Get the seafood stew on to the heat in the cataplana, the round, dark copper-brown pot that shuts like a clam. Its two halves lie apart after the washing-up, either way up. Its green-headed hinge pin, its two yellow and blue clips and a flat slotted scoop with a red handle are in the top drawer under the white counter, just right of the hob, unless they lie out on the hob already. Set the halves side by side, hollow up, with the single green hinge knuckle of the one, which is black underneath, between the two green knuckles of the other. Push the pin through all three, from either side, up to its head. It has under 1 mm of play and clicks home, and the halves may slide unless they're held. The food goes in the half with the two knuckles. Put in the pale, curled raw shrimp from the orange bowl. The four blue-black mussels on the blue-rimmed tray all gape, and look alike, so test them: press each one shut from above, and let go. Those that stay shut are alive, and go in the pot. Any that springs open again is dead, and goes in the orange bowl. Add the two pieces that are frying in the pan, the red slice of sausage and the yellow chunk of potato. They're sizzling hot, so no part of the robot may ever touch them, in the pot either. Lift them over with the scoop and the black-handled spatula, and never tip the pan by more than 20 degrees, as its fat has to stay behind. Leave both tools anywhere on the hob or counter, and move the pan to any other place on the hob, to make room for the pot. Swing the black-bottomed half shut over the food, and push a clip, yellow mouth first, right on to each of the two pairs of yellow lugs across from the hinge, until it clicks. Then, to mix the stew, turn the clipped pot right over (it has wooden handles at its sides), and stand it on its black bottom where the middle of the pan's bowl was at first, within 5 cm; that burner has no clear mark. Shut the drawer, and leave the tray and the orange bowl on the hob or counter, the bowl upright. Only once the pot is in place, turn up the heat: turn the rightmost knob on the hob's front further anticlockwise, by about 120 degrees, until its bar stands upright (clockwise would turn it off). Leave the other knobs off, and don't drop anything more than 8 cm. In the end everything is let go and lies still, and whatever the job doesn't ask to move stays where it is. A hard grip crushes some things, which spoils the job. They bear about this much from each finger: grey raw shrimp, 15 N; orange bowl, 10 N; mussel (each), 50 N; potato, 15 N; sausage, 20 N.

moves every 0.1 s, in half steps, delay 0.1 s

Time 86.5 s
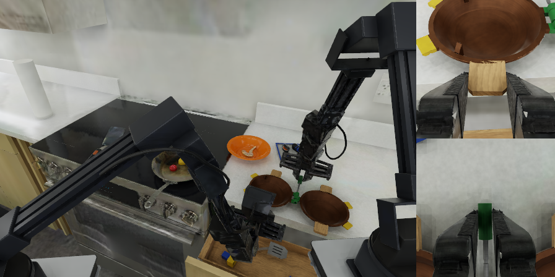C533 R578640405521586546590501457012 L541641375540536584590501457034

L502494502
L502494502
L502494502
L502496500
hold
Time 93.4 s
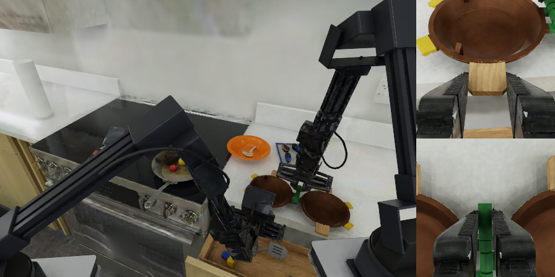C533 R572639392522585549590502456012 L541640374541536584590501456034

R495502490
R495504490
R495504490
R495504492
R495504492
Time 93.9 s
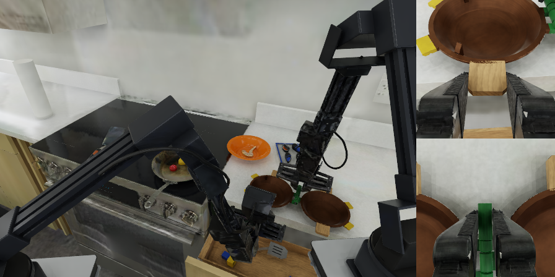C533 R572639392522584549590502456012 L542640374541536584590501456034

R495504492
R492504493
R495504492
R492504493
R495504492
R495504492498500500514 L500500500500500500521
R494504494500500500508 L498502502500500500521
R494504494500500500505 L500500502500500500517
R508500505
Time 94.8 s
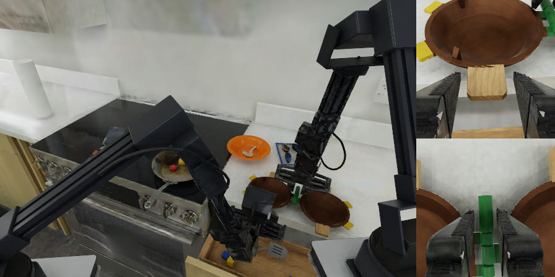C533 R570639390521585548590502457020 L542640374541536584590501456053

R512500505
R510500505
R510500505
R509472513 L483492481498498500500
